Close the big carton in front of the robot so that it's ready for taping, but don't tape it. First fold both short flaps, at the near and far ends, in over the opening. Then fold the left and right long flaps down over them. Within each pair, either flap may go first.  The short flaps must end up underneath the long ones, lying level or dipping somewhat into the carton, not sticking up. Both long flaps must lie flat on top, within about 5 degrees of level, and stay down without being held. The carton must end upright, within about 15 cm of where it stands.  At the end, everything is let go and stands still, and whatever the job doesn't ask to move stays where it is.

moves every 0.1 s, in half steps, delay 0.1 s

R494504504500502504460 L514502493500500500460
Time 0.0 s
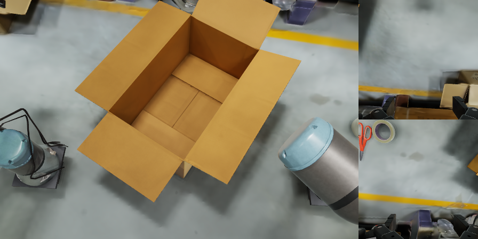C566 R657665400500589545400497506088 L357661419501588547400499505087

R486510509498504506460 L527506487500500500460
R475518515497510512460 L559512471500500500460
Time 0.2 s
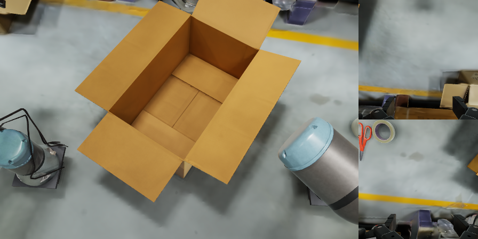C566 R657665400500589545400497506088 L357661419501588547400499505087

R465526522495512518490 L588520456
R455534528493518524460 L627528436500500500460
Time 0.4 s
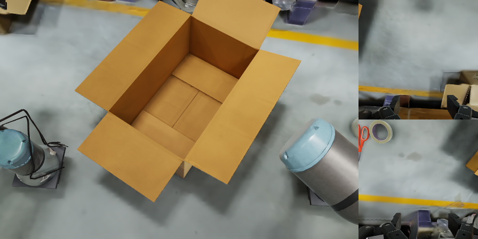C566 R655666401498589545400494507067 L360662418501588547400499505066

R448540533492522530460 L658534422500500500460
R442544537492526538460 L682538409500500500460
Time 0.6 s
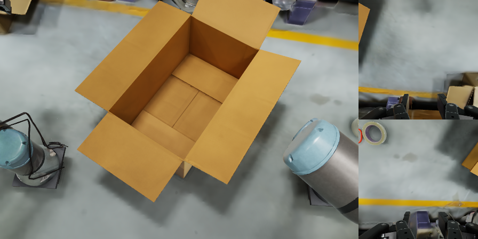C566 R653668402496590544401490511047 L367663414501588547400499505047

R436546539490530543460 L693540402502500500460
R434546541490532547462 L701542398502500500464
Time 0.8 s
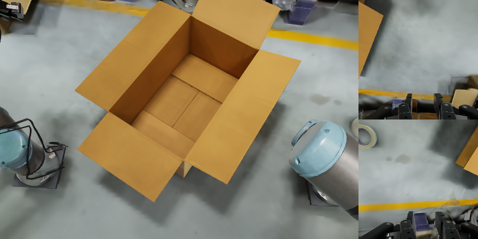C566 R649670404491590543403483516031 L378666409501588547400499505029

R434546541488534549477 L705542396502500500479
R436546539488536549490 L707542395504502502491
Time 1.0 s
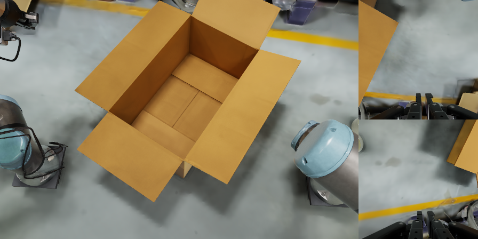C566 R646673407486590542406474523009 L390668403501588547400499505008

R438546539488536549493 L709542393504502502493
R438544539489536551500 L709542393508506504500
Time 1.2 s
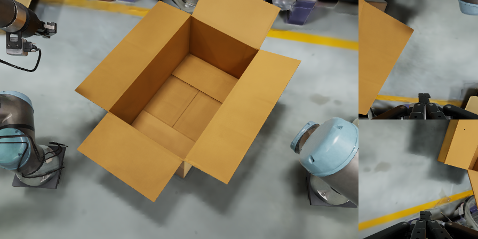C566 R642676409480589541411466530001 L403671397501588547400499505001

R440542537489536551500 L711542391510508505500
R440542537489536551500 L709544387514510507500
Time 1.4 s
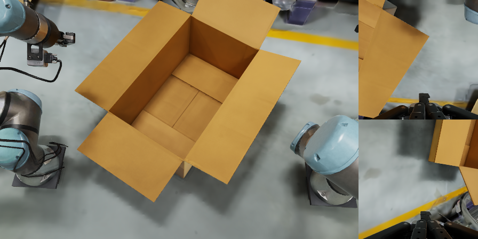C566 R638678411474587541418458538000 L415673391501588548400498506001

R442540537487536551500 L706544383516510507500
R442540537487536551500 L691548366518512509500
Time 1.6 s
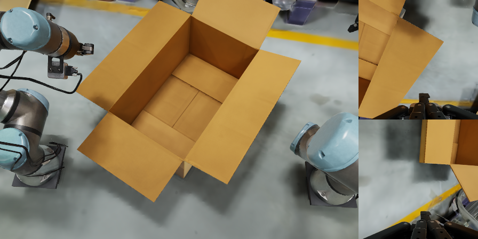C566 R635681414467585541426450545000 L428676385500587550400496507001

R442540537487534551500 L677552351520514509500
R442540537489534551500 L639556325523514511500
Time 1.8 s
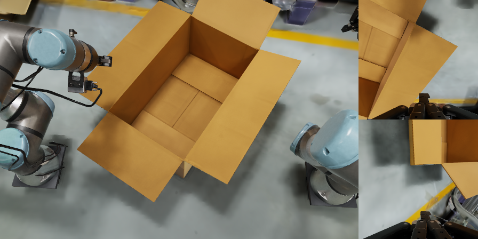C566 R631683416462583541435444552000 L440679377500585553401494509001

R442540537488534549500 L608558304525516511500
R442540539488536549500 L573560288525516511500
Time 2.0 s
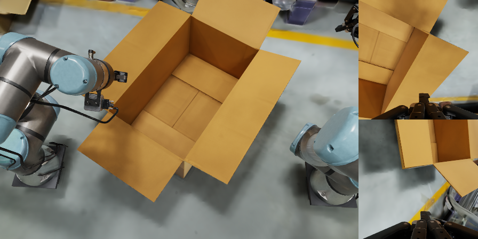C566 R628686418456579542445439557000 L449682368500582557401491512001

R442540539488536549500 L549560279525516511500
R442540541489536551500 L533560274525516511500
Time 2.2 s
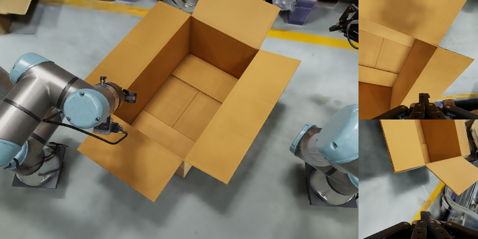C566 R624688420452576544456436563000 L455686355500579561402488515001

R442540543489536551500 L522560271523516511500
R440542547489536551500 L518560269523514511500
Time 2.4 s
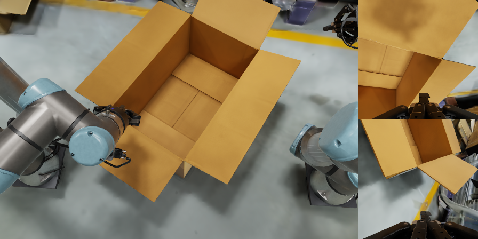C566 R621690423447572546468433567000 L457690342500576565403485517001

R440544551489534551500 L514562269523514511500
R439546557489534551500 L514564269521514511500
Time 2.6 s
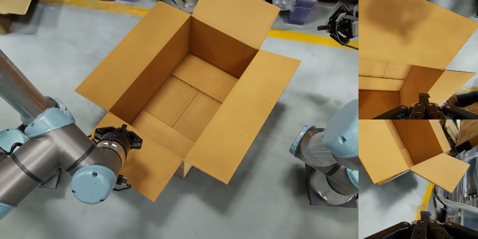C566 R617693426444567549480432571000 L458693328500573568404482520001

R437546561488534549500 L516568271521514511500
R437546565490530543500 L521582283519512511500
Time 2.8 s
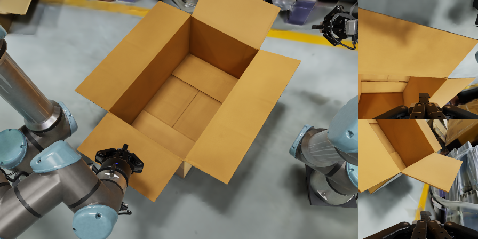C566 R614696429441562551493432573000 L460697314501570571405479522001

R437546565490524537500 L528594296518512509500
R443544561493516526500 L532598332514510507500
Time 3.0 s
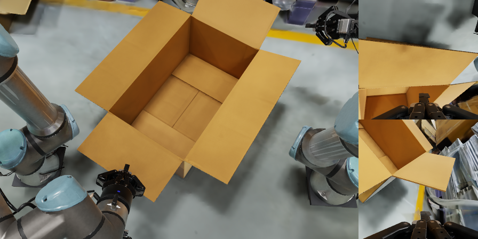C566 R610698433439557554504434575000 L461701301501567574406476523001

R449540557495510516500 L533600366512508505500
R460532546499506510500 L529582406508506504500
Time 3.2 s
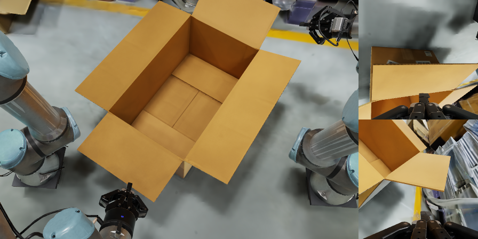C566 R607701437437555556511435576000 L463707290502564577407473524000

R468524536 L523564437
R479516523 L514542461
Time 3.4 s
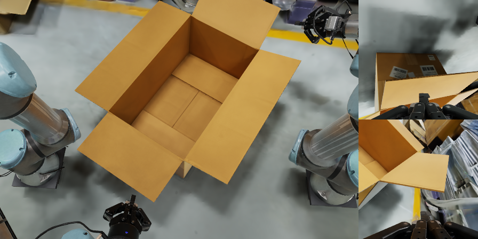C566 R604703440437553556514436576000 L465712284502563578407472525000

R487510515 L509524478
R494506508 L505514488
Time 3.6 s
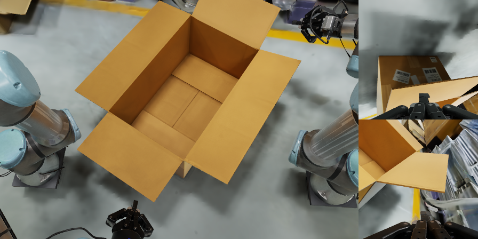C566 R603704442437553557515436576000 L466715281502562578408471525000

R498504504 L504506492
L502504496
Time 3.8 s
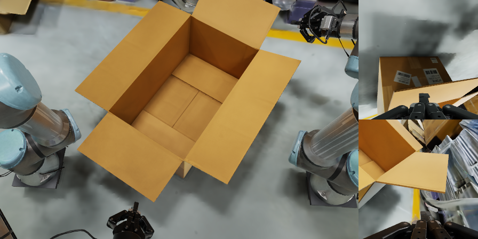C566 R602705442437553557515436576000 L466716281502562578408471526000

hold
hold
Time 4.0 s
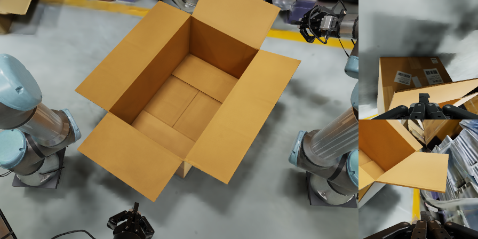C566 R602705442437553557515436576000 L466716280502562578408471526000

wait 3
R492502504 L498514502
R483506511 L496528504
R467516522 L501560516502498500500
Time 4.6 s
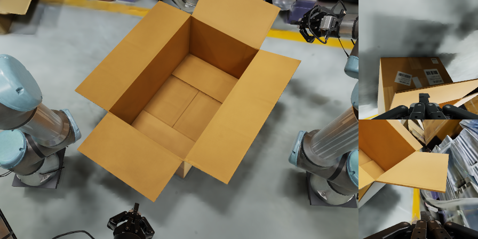C566 R602705443437553557515436576000 L466717280502562578408471526000

R454524532 L506588530
R438536543498498498500 L509604556504498498500
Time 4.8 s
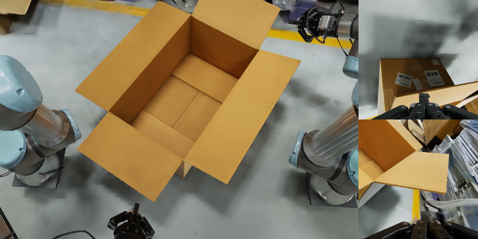C566 R601706444437553557515436576000 L466720280502562578408471526000

R429546554 L510612580506496498500
R423552558 L507598598506498498500
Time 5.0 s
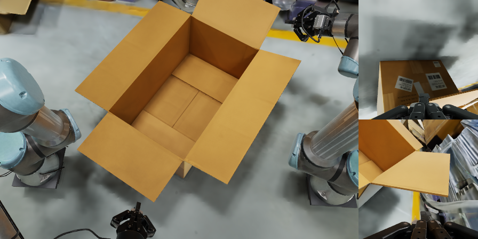C566 R597708446437553557514436576000 L467726283502562579407472525000

R423556560 L504582610506498498500
R430528542 L500530588
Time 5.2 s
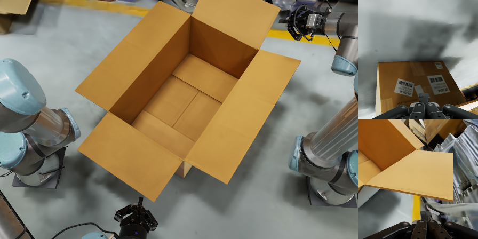C566 R593711450437554556514437576000 L467732288502561579407472524000

R437502521 L497480562
R448472497500498500500 L498436538
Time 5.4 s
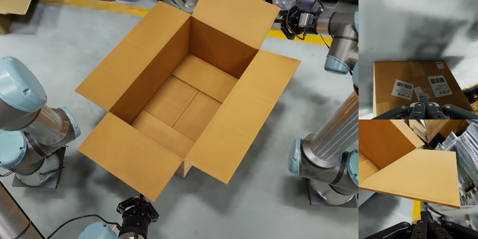C566 R588713453437554556513437576000 L468736294502560580407472524000

R455452478 L499408524
R458438462498492502500 L503392522498500500500
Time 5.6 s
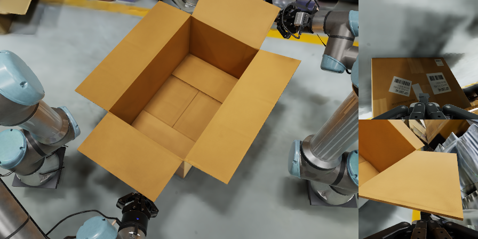C566 R585712453437554556513437576000 L467733296502559580407472524000

R459428450498486502500 L509380524
R455428436496480502500 L518376533494500502500
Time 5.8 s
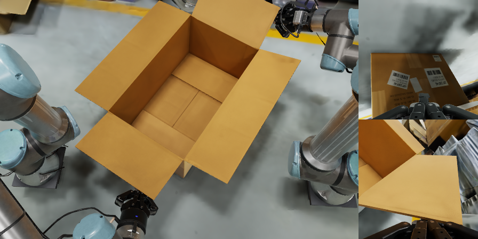C566 R583709451436554555513437577000 L467726297502560580407472524000

R450428426494474500500 L524372543490500503500
R444438415490472497500 L535372556486502505500
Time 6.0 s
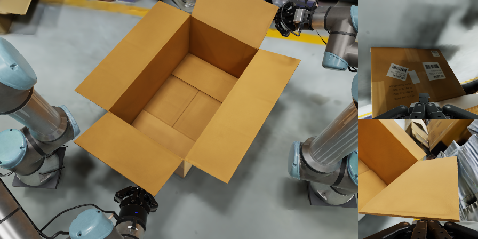C566 R580705448434554552510438578000 L468719299502560580407472524000

R439446405484470493500 L544372570482504505500
R437462397477476487500 L556382585478506507500
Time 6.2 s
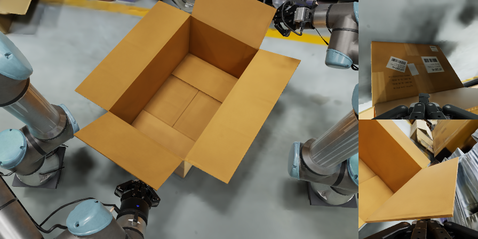C566 R577701443431555547505439579000 L470712302502562578407472525000

R434476391471482481500 L565392599474506507500
R432494389467494476500 L574414612470508510500
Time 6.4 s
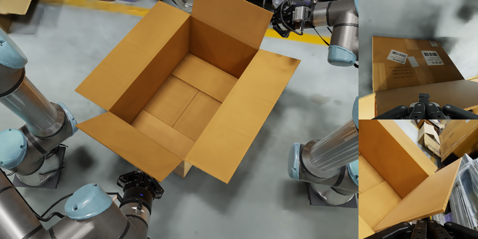C566 R573698437430559541499443582000 L474704306502566575408471527000

R430506391464502470500 L580432622466508510500
R427522398464512468500 L585462630462510510500
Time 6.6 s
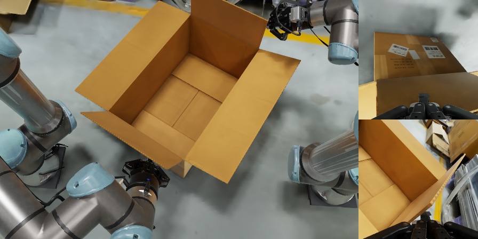C566 R569698431432565535495449586000 L478699312502570571409471530000

R423534406464520464500 L589486634460510508500
R420550418466526464500 L589514634458510508500
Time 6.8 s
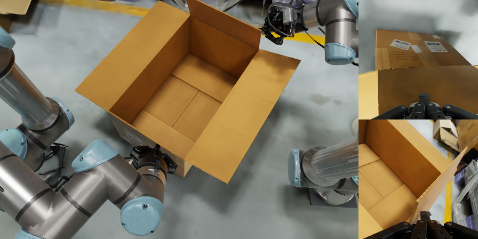C566 R564699425437572531493456589000 L483696320501575566410472534000

R420560428466530464500 L589536632458510506500
R423572440468534468500 L584560626460510506500
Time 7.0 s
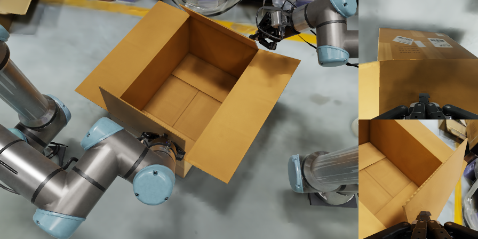C566 R560702419444578528494463593000 L489697328501581559412473538000

R425582452468536470500 L580580620462508504500
R434586463473536473500 L569596605466508504500
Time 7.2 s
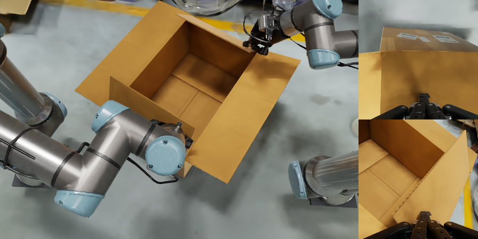C566 R555706416452584525498470595000 L494700335501585552413475542000

R443588473475534477500 L559606591470506504500
R455584482481530483500 L546608572476504503500
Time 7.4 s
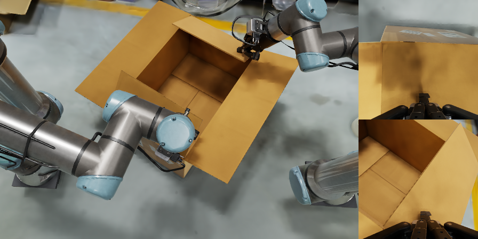C566 R551711413459588523504476597000 L499705342501589545414478545000

R465580488483526487500 L535608556480504503500
R476572491488520491500 L524602541486502501500
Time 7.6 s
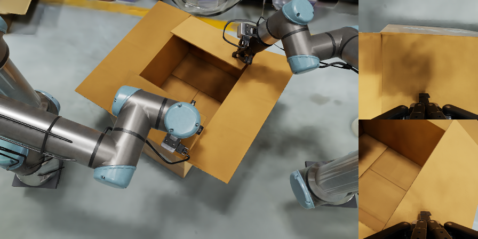C566 R548716412464591522510480598000 L502711346501591540414480548000

R484566495492514494500 L515594529490502501500
R490554497494510496500 L509578520494500500500
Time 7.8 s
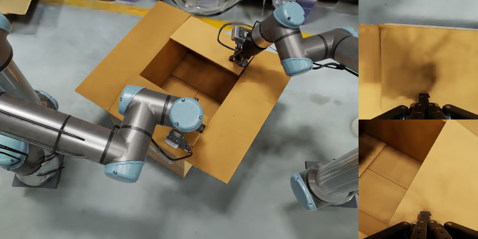C566 R546721411467592521514483598000 L504718349501593537415481549000

R494546496496506498500 L503566512
R498532496 L500546508
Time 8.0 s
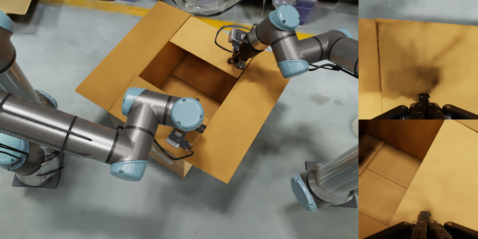C566 R545724411468593521516484597000 L504723350501593536415482549000

R500520498 L498530504
R500512498 L498516502
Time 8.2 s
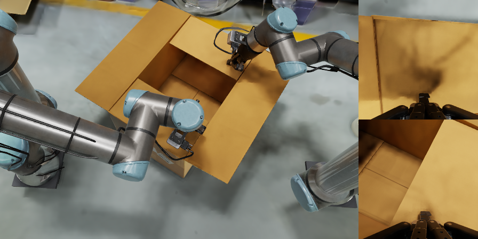C566 R545726411469593520517484597000 L505726350501593536415482549000

R500508498 L498508502
R500506498 L498504502
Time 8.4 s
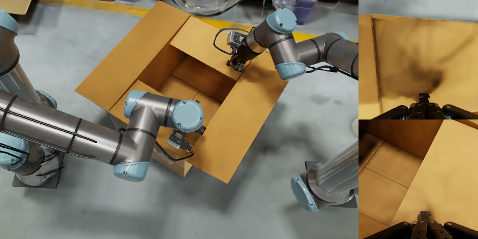C566 R545727411469593520517484597000 L505727350501593536415482549000

R500504498 L498504502
hold
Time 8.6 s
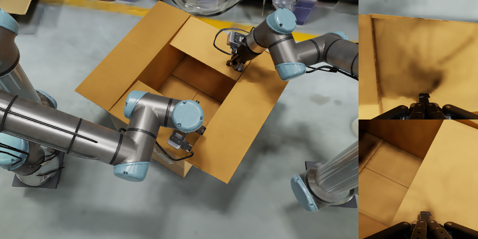C566 R545727411469593520517485597000 L505727350501593536415482549000

hold
hold
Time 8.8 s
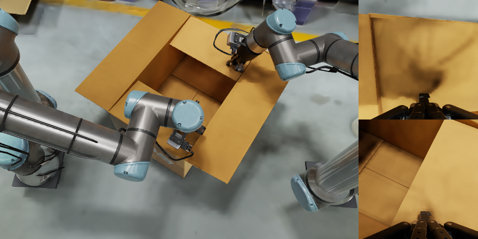C566 R545727411469593520517485597000 L504727351501593536415482549000

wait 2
R502492498 L494484506
R504484498 L487470513
R510472494 L473440525494494496500
